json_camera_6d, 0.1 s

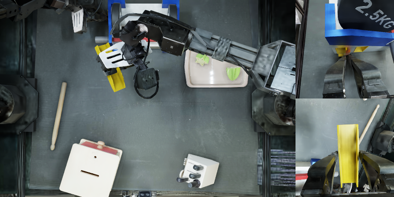R -101 -82 696, -43 40 81, -74 35 -57, 40. L -150 -283 827, 70 2 71, 1 100 -3, 4. Camera 854, 1 -3 -100
{"right": {"position": [-0.101, -0.082, 0.696], "rotation": [0.510, 0.848, -0.143, -0.744, 0.351, -0.569], "gripper": 0.040}, "left": {"position": [-0.150, -0.283, 0.827], "rotation": [0.710, -0.032, -0.703, 0.012, 0.999, -0.033], "gripper": 0.004}}

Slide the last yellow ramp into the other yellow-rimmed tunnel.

{"right": {"position": [-0.102, -0.084, 0.678], "rotation": [0.568, 0.820, -0.076, -0.619, 0.364, -0.696], "gripper": 0.028}, "left": {"position": [-0.150, -0.283, 0.827], "rotation": [0.710, -0.032, -0.703, 0.012, 0.999, -0.033], "gripper": 0.004}}
